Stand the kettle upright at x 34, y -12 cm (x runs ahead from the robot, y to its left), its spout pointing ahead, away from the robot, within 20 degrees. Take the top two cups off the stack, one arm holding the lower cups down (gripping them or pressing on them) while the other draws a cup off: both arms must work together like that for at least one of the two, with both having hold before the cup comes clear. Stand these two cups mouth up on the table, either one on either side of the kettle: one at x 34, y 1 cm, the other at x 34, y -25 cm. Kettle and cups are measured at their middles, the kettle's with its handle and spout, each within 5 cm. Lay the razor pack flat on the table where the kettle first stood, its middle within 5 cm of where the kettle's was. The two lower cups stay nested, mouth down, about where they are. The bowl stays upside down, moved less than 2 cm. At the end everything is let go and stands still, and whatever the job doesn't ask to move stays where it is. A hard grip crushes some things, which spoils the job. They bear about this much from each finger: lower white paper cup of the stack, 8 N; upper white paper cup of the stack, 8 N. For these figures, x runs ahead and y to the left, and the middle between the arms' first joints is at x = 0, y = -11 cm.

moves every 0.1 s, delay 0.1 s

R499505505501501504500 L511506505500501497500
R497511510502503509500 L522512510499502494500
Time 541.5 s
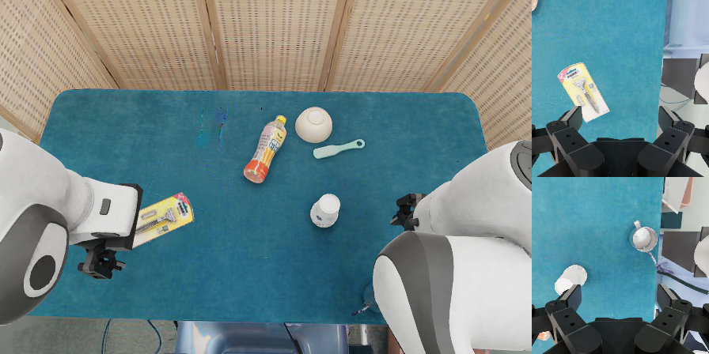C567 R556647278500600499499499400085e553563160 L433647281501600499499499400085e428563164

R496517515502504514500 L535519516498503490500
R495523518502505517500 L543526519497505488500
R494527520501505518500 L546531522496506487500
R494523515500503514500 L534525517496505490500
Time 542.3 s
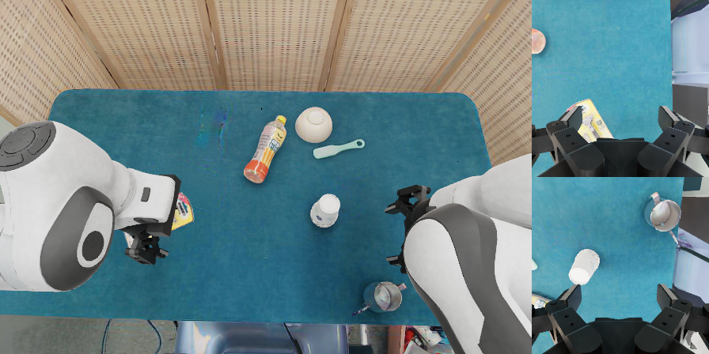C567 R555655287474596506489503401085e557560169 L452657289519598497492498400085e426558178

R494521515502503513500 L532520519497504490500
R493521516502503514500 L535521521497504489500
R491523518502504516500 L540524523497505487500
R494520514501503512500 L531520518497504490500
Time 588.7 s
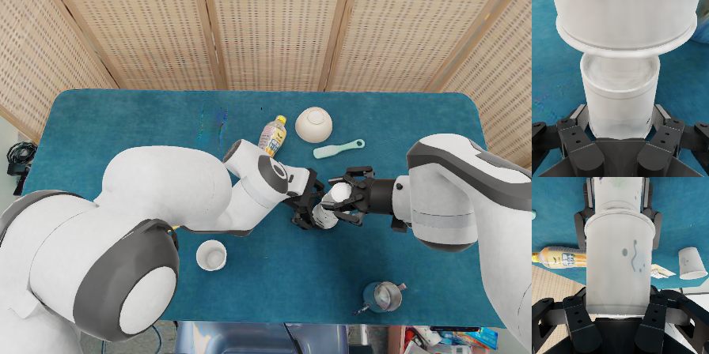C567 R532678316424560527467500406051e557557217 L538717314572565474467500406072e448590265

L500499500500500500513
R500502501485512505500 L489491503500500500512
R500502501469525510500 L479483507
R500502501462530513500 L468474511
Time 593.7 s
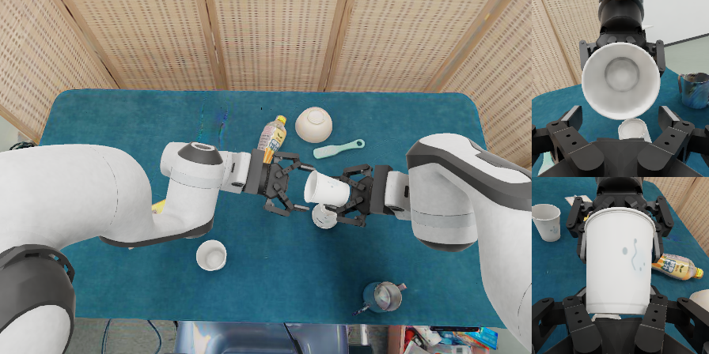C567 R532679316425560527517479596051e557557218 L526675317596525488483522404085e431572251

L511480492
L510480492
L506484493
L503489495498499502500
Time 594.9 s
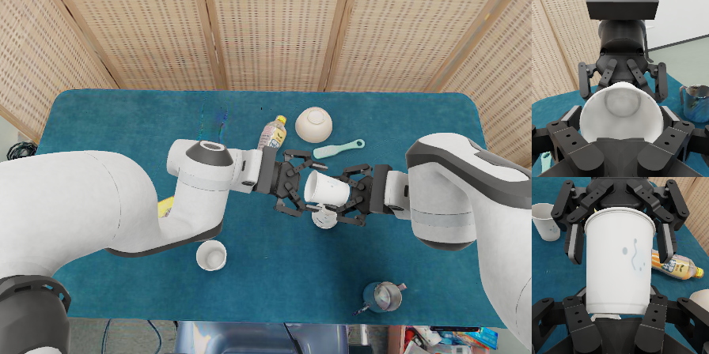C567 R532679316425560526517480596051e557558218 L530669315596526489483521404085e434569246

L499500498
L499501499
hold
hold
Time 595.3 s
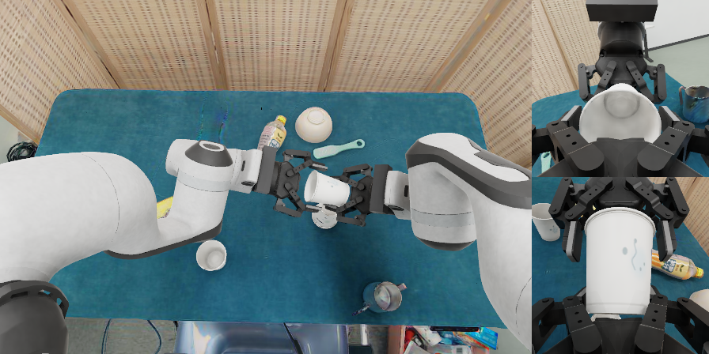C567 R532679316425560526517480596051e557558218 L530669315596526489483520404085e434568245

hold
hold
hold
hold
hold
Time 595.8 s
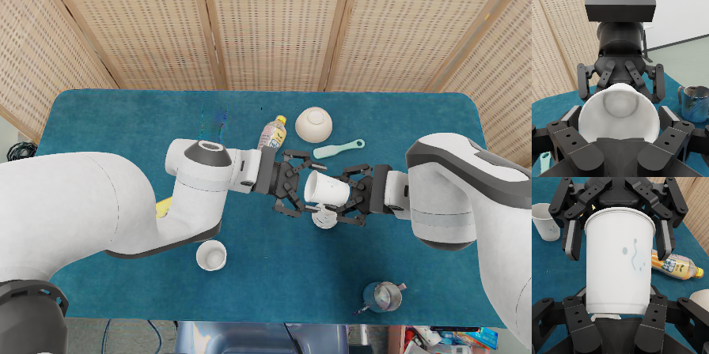C567 R532679316425560526517480596051e557558218 L529669315596526488482521404085e434568245

hold
L501501501500500500485
L501501501500500500485
L501501501500500500486
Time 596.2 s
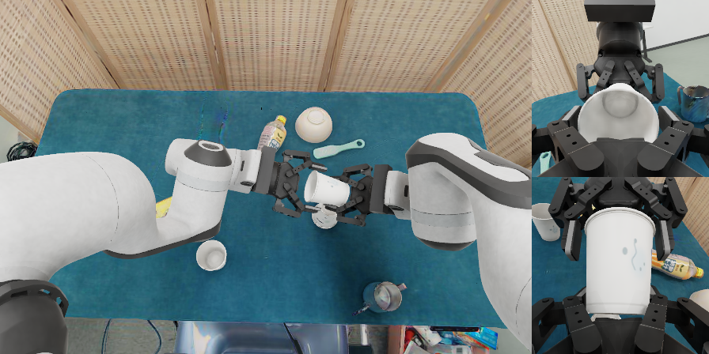C567 R532679316425560526517480596051e557558218 L529669315596526488482521404071e434568245

hold
hold
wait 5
R500500500500500500534
R500500500500500500534
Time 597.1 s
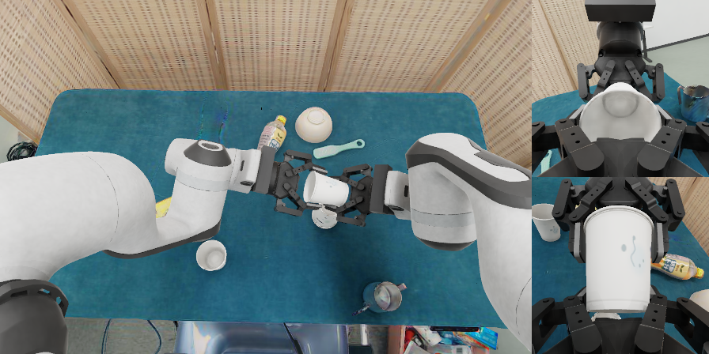C567 R532679316425560526517480596051e557558218 L529669315596526488482521404070e434568246

R500500500500500500534
R500500500500500500523
R500500500500500500512 L499499503
L499498503
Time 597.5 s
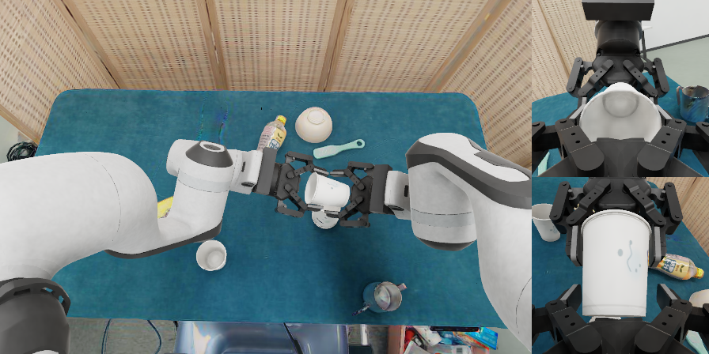C567 R532679316425560526517480596085e557558218 L530669314596526487482520404070e434569246

L499499503
L498499502
hold
hold
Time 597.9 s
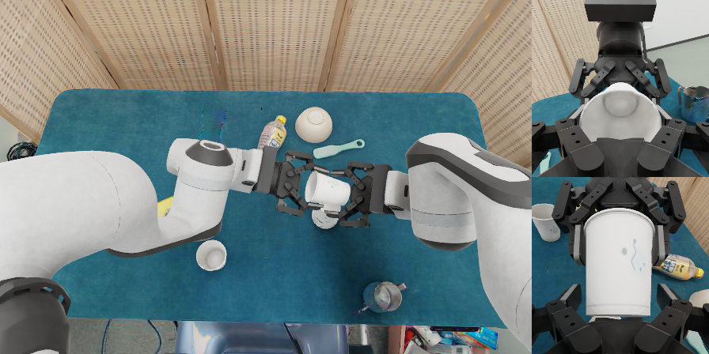C567 R532679316425560526517480596085e557558218 L530669315596526488482521404070e433569246

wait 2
L490498501
L482496501
R512498496 L475494499
R523496492 L471491495500500501500
R537494488 L477492489500500507500
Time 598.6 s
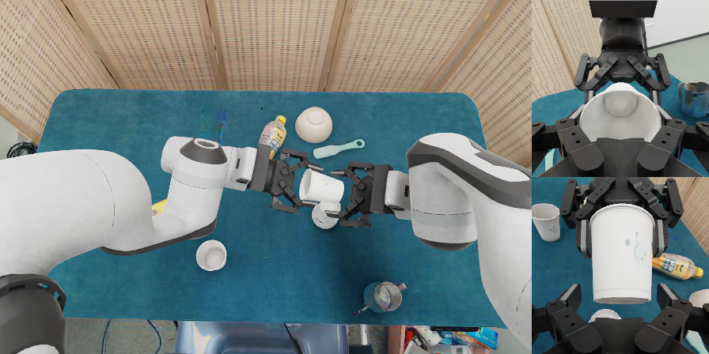C567 R534679316425560527519480596085e558558218 L525669317596527489483521404070e433568245

R546492483 L484493482501500513500
R546490482 L490493478502500516500
R547489484 L496495474503500519500
R546490486 L500498472503500521500
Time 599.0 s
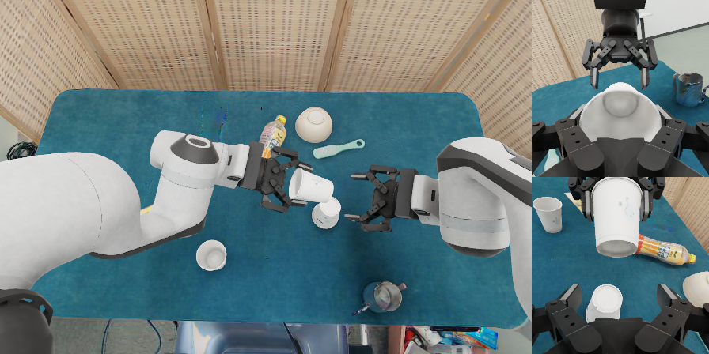C567 R547678313425560528520481596085e560557217 L521669316592538489480520404070e433565241

R543492488501497499500 L502500471502500520500
R529495491517484493500 L504503469503500523500
R515498493533471488500 L504506467503500525500
R504500493544461483500 L504507466504500528500
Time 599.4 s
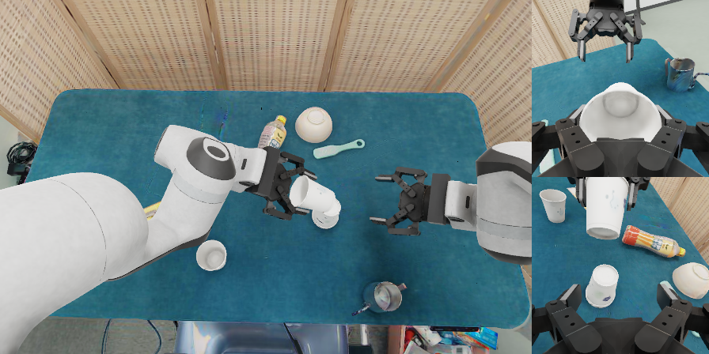C567 R558675312425559530511466593085e562557216 L523671310582557489475517405070e437561232

R499502493549457481500 L504507464504499528500
R499502493551455480500 L504506464504499528500
R499502493552455480500 L502507464504499528500
R500502493552455479500 L501508465504499528500
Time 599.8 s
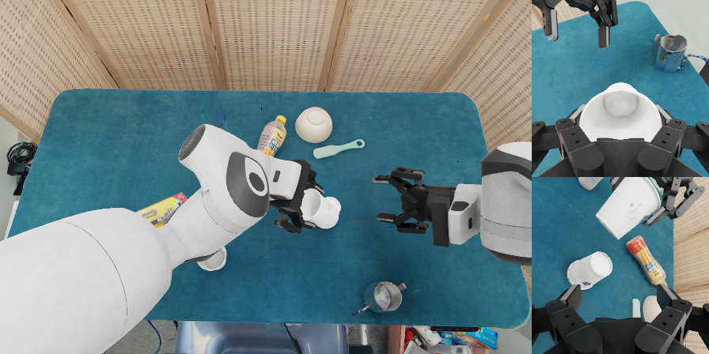C567 R558675312425559530466427559085e563557216 L526674302562578491470512405070e441559224

R500502494552455479500 L500508467505499528500
R500503494552455479500 L500509468505499527500
R500503494552455479500 L500510469505499527500
R500503494552455479500 L499512470505499527500
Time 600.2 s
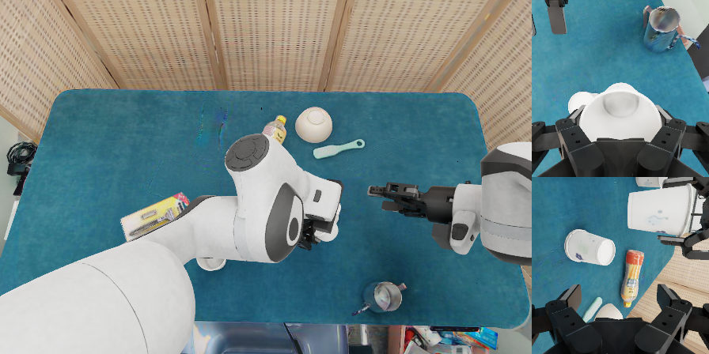C567 R558675312425559530437423492085e563557216 L528677295537593494467507406070e443558220

R500502494552455479500 L499513471505499527500
R500503494552455479500 L500517473504499526500
R500503494552455479500 L501521474502499526500
R500503494552455479500 L504530479500499518500
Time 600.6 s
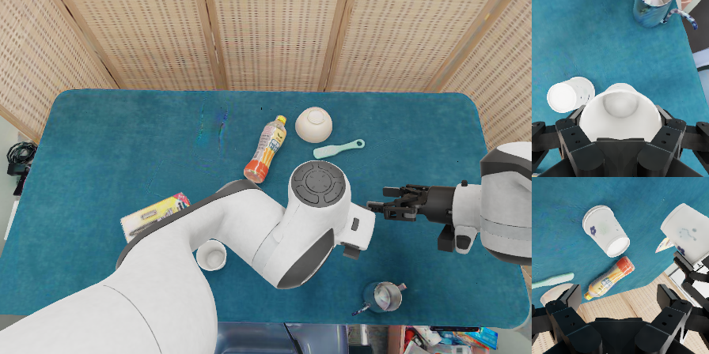C567 R558675312425559530441460430085e563557216 L527680287509600502466505406070e445559220

R501503494552455479500 L506538483498499511500
R501503494550456480500 L504547489497499505500
R501503494549458481500 L500554494496499502500
R500502494536467485500 L500545498
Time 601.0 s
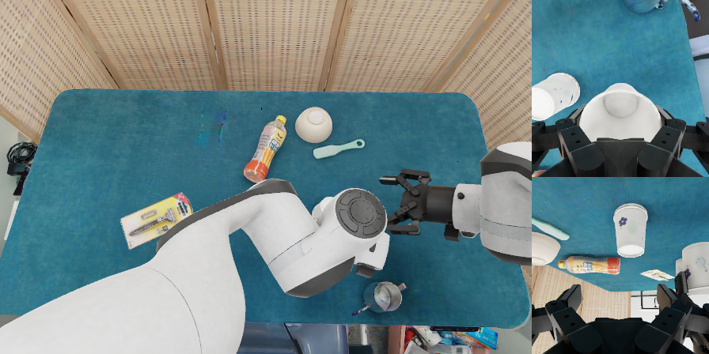C567 R558675312425559530475516405085e563557216 L529690284500600502466502406070e448562227

R500503494537466484500 L501542499
R500503494541463483500 L501539498
R504503486531467484500 L502534498
R508504478516475485500 L503532497
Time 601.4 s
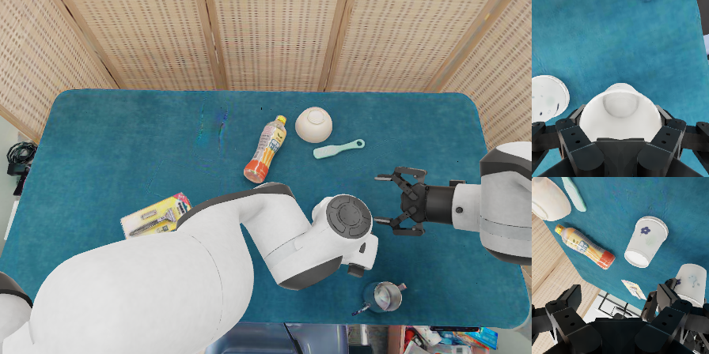C567 R558676311425559529510554416085e563557215 L528702284500600500467500406070e451566235

R513504466504481484500 L503522497
R516501458499483482500 L503513498
R518499453498484480500 L502506499
R518498450497485479500 L502502500
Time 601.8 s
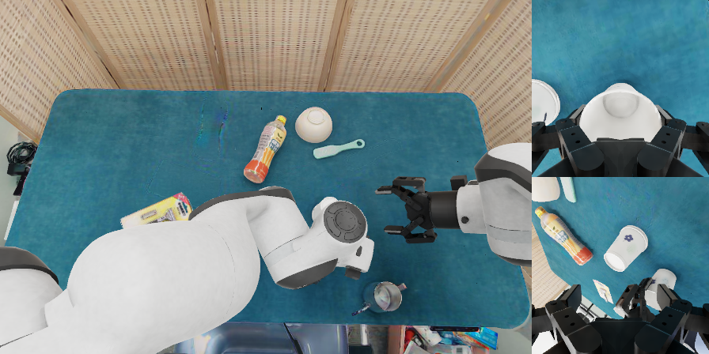C567 R563678302430570515535551422085e563557211 L529708283501600499467499406070e452568239

R516497448496486479500 L501501499
R516498448496487479500 L501501498
R516498448496487478500 L500501498
R517500448496487478500
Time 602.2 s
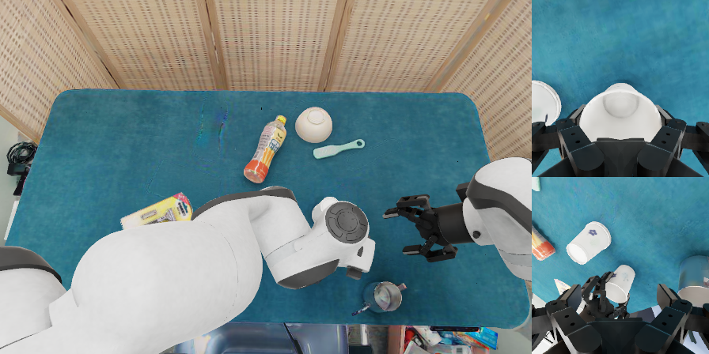C567 R568678289444583501556538426085e563555200 L529708283500600500467500406070e453569239

R517500449497487478500
R518501449497486478500
R513500463499491483500
R512500466499492484500
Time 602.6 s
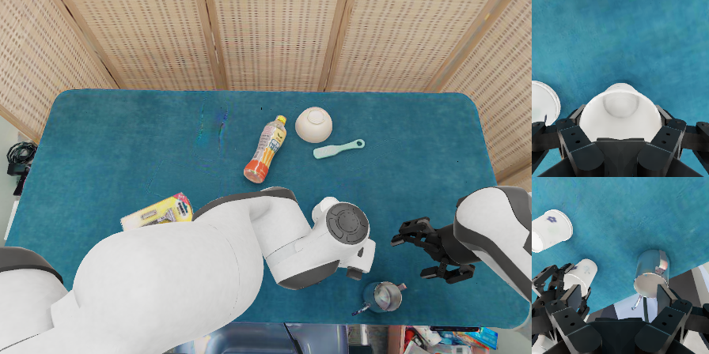C567 R573679275460591489571523434085e561555189 L529708283500600500467500406070e453569239

R512500469499492485500
R514501469499492484500
R510501476499494488500
R509500478500495489500
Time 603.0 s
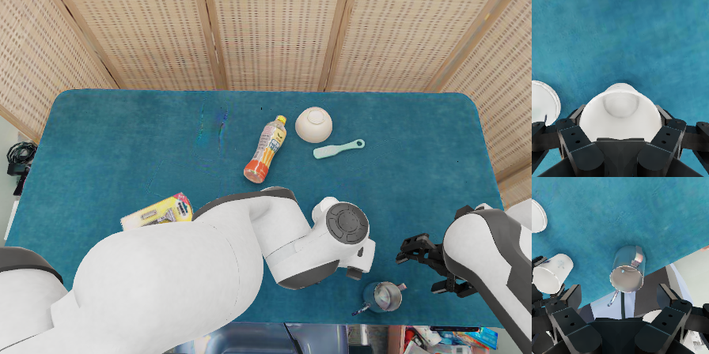C567 R576679268472595485579514440085e559556183 L529708283500600500467500406070e453569239

R508500480500496490500
R509500480500496490500
R508499481500497490500
R508499482500497491500
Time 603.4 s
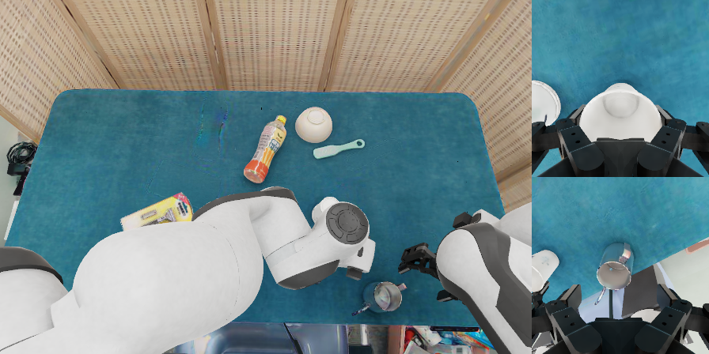C567 R577680264478596482582509443085e557557179 L529708283500600500467500406070e453569239

R507499483500497491500
R507499484500497491500
R507499484500497491500
R506498487500498492500
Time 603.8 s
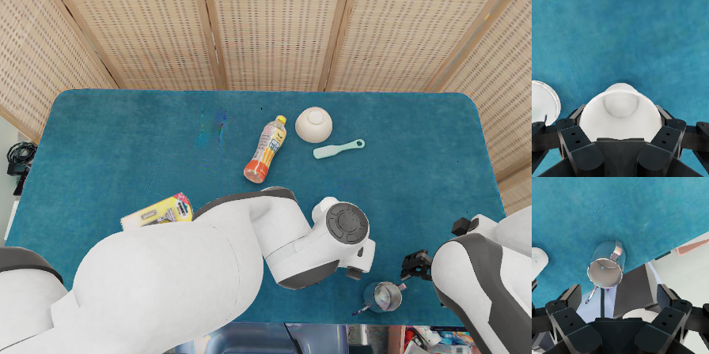C567 R578680262482597481584505446085e556557176 L529708283500600500467500406070e453569239

R505498489500499494500
R505498491500500495500
R505498492500500495500
R505498492500500495500
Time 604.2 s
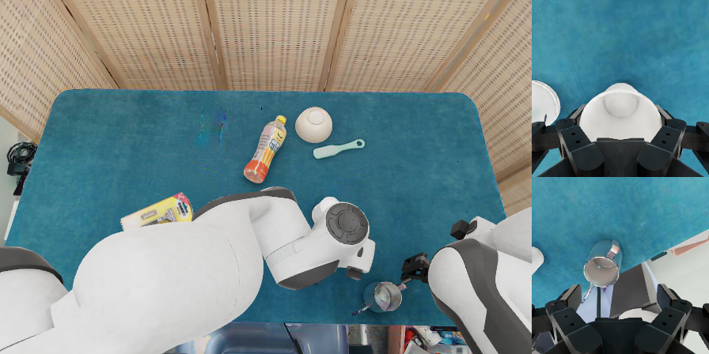C567 R578680261484597481584504446085e555558175 L529708283500600500467500406070e453569239

R504498492500500495500
R503498493500500496500
R501498495
R500499497
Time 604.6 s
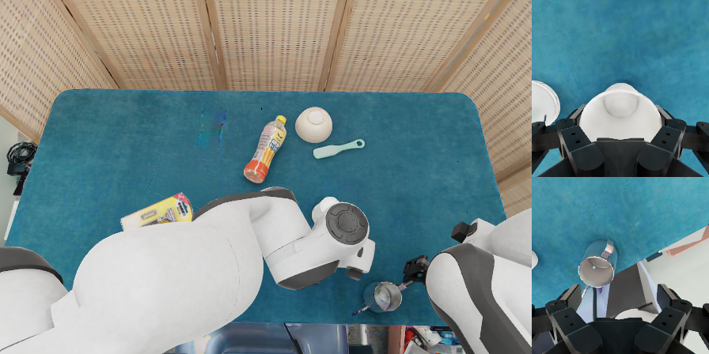C567 R580679259488597481584500446085e554558173 L529708283500600500467500406070e453569239

hold
hold
hold
hold
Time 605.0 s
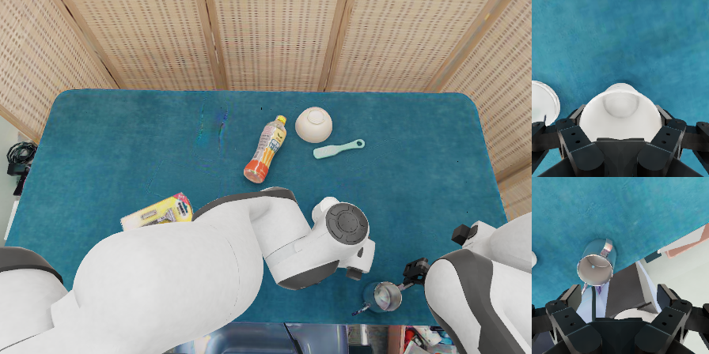C567 R579679259488598481584500446085e553559171 L529708283500600500467500406070e453569239

hold
L500499500500500500515
L500499500500501500515
L500499500500501500514
hold
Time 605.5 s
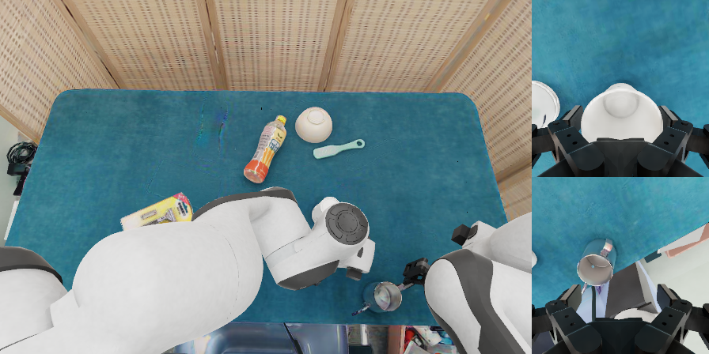C567 R579679259488598481584500446085e553559171 L529708283500600500467500406084e453569239

hold
hold
hold
hold
hold
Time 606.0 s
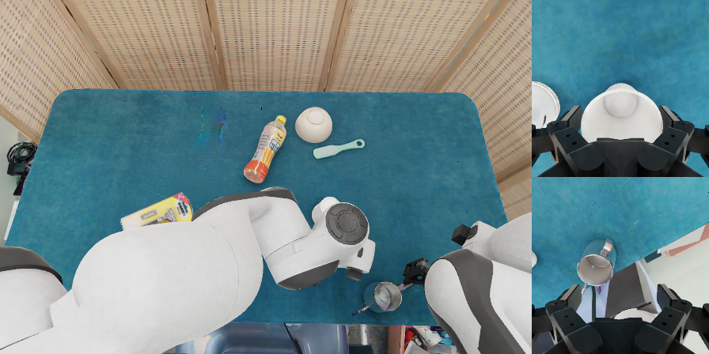C567 R579679259488598481584500446085e553559171 L529708283500600500466500406084e453569239

hold
hold
L499495500
L499489500
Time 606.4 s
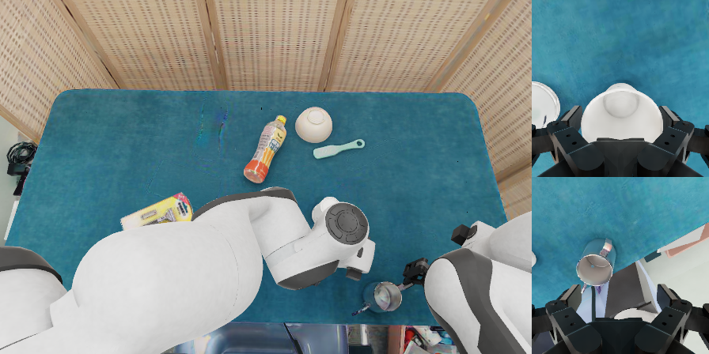C567 R579679259488597481584500446085e554558172 L529708283500600500466500406084e453568239

L499479500
L499471499
L498460497
L497452496
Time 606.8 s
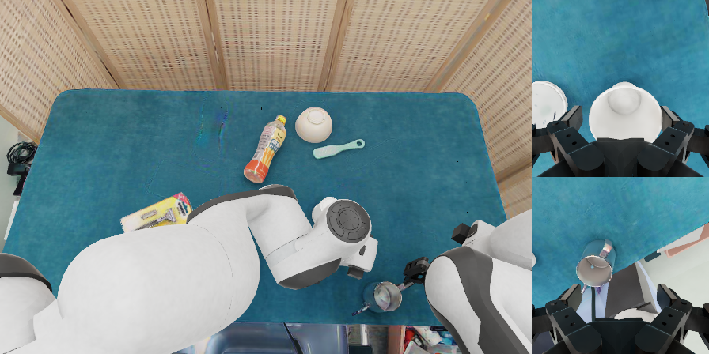C567 R580679259488597481584499446085e554558173 L530702284501600501465501406084e451566235

L497454496
L490454497499497501500
L483456499499496501500
R492505500 L470469501498494501500
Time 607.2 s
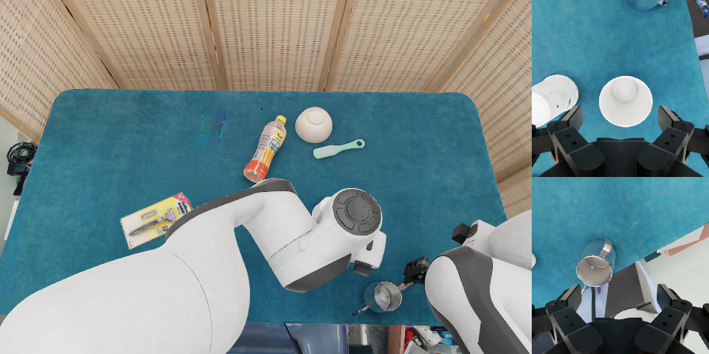C567 R580679259488597481584499446085e554558173 L528688285500600502466502406084e448561226

R485510500 L459481503498491501500
R480514500 L455492503498490500500
R473522500 L452499503498489500500
R469527502501503501500 L452501504498490499500
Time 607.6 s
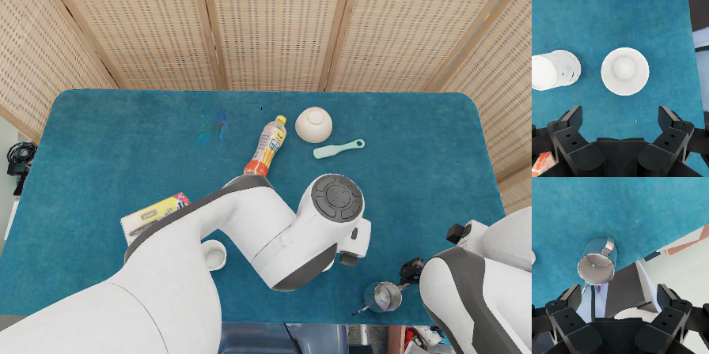C567 R577681259489597479585498448085e554558174 L516684288499600501474501403084e444558218

R466531502502504501500 L453501505499489499500
R473526502502503501500 L467499503499492498500
R480526501502503501500 L467499504500492498500
R486526501502503501500 L466499504500492497500
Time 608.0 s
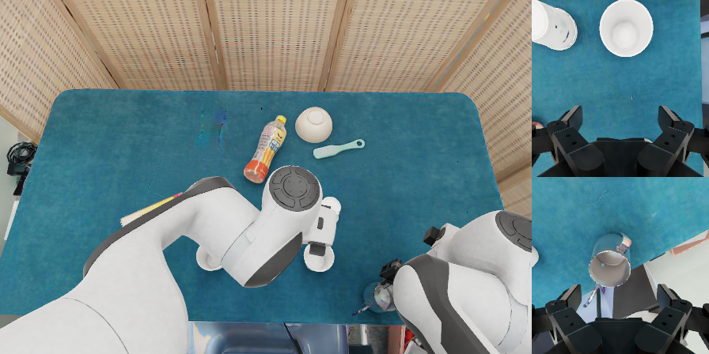C567 R569688259489597479585498447085e555557177 L503685290498600500482500402084e442557213

R488528502502503501500 L461499506500490497500
R490524502501503501500 L469499504500492498500
R491517501 L467499505500492498500
R493510502 L467499506500491497500
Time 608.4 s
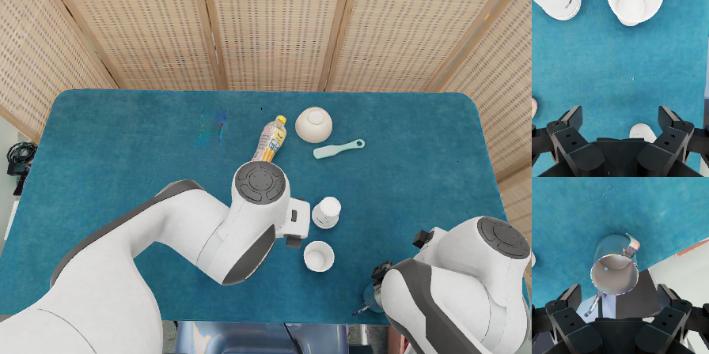C567 R568694259489597479585498447085e556556182 L491686292497600500490500401084e440556210

R494505503502503501500 L462500507500490497500
R495503504502503501500 L470499505500492497500
R495502504503503501500 L468499506500492497500
R495502502 L467499506500491497500
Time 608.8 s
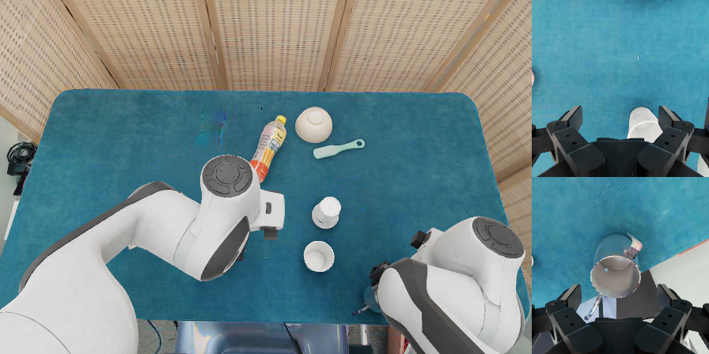C567 R567695259488597480584499446085e557556184 L480686295498600500498500400084e438556208

R496502500 L462499507500490497500
R497502499 L471499506500492498500
R499501498 L469500506500492497500
L468500507501492497500
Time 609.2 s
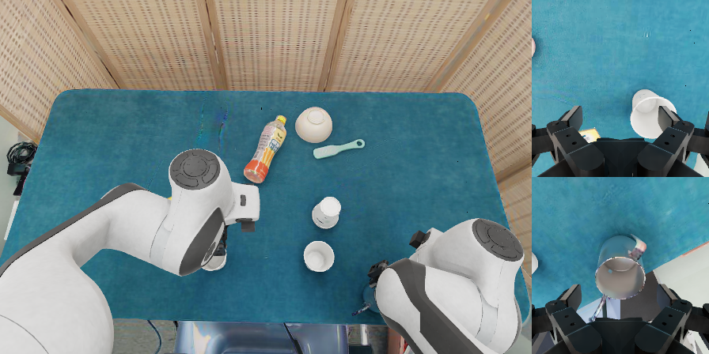C567 R566696259487597481583500445085e557556184 L469687297497600500506500400084e437555207

L462500508501491497500
L470500507501492498500
L468499507500492498500
L467500508500492498500
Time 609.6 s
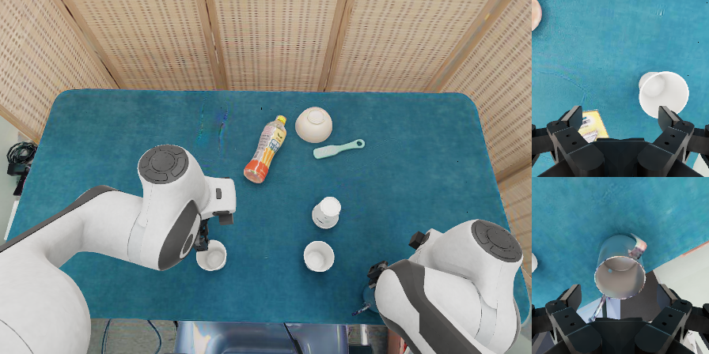C567 R566696259487597481583500445085e557556184 L458687300498600500513500401084e435555208

L462500509500491498500
L469500508501493498500
L467501508501492499500
L465502509501492499500
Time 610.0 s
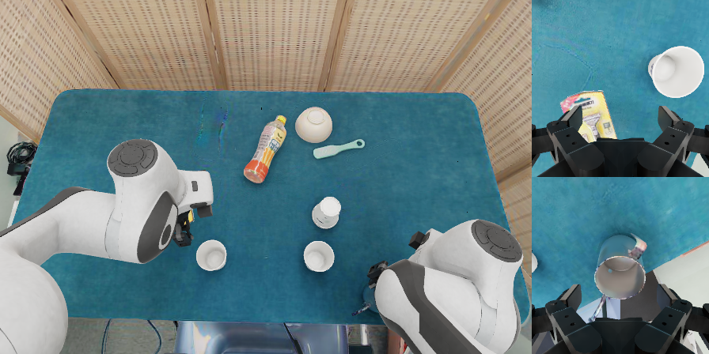C567 R566696259487597481583500445085e557556184 L447687302499600500521500402084e434555208

L460502510500491499500
L468502509500494499500
L465504511500493499500
L464505513500493500500
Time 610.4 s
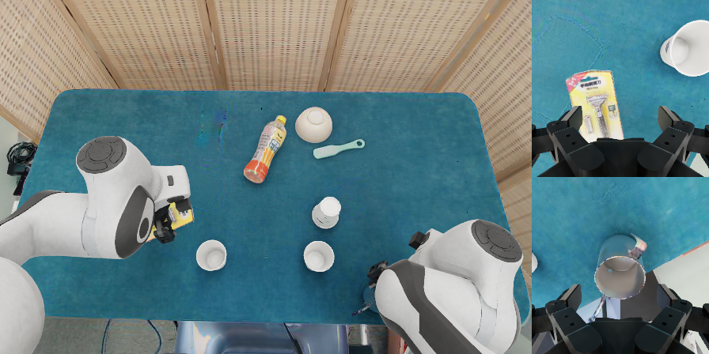C567 R566696259487597481583500445085e557556184 L436687304500600500529500404084e432555209

L459507515500491500500
L456514517500490499500
L456521518499488499500
L466521518499490499500
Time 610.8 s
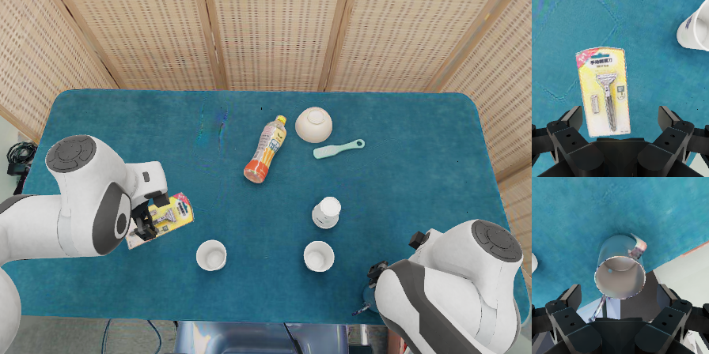C567 R566696259487597481583500445085e556556184 L423688305499600502538502408084e430555211

L473530517498493499481
L480533517498496499481
L485534516499498499482
L489533515
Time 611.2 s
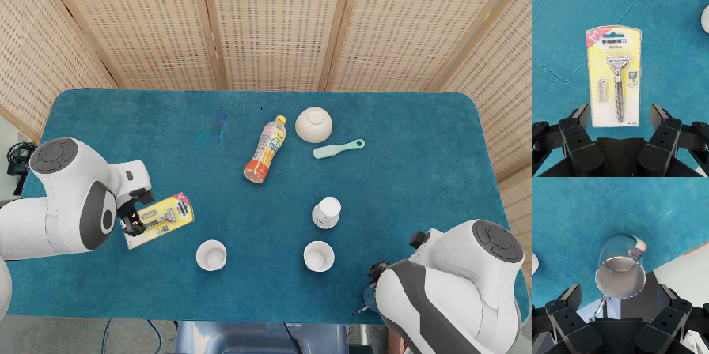C567 R567695260487598482583500445085e556556184 L416695307499600501543501410066e427557218

L492531513
L494527512
L495523511
L496519511
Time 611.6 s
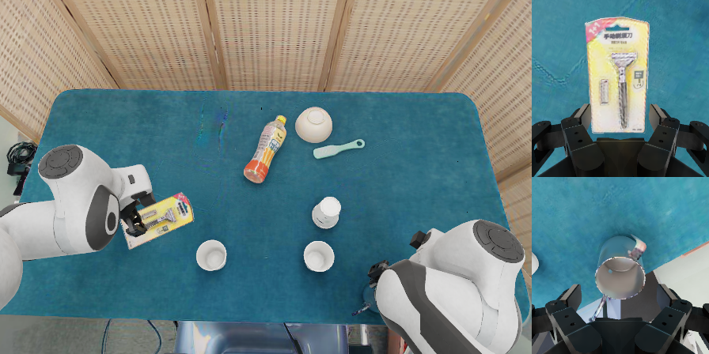C567 R567695260487598482583500445085e556556184 L414702308500600501543501410066e425558224

L496517511
L496516511
L495517510
L495517510
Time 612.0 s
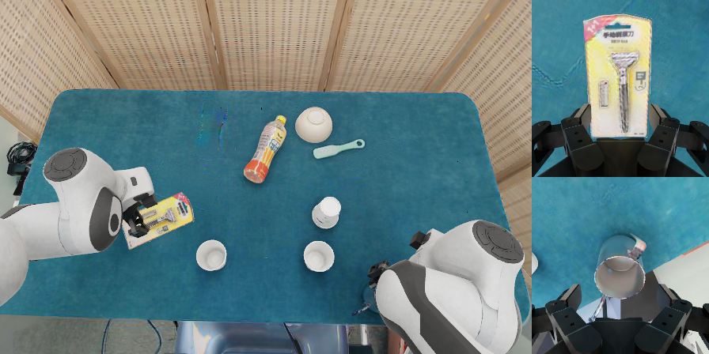C567 R567696259487597482583500445085e556556184 L414704308500600501543501410066e424559227

L495515510
L496512510
L496510510
L497508510
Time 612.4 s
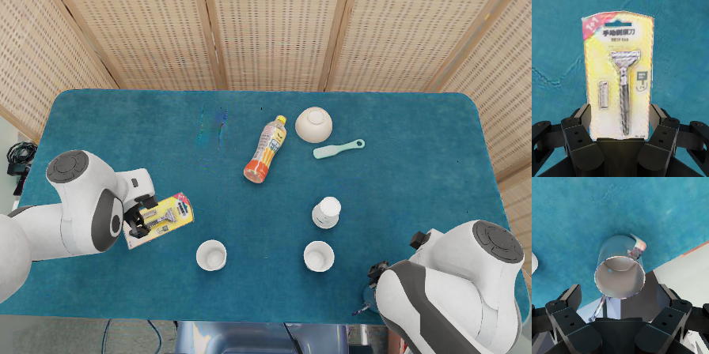C567 R567696259487597482583500445085e556556184 L414706308500600501543501410066e424560229

L497507509
L497507508
L499506506
L501504504
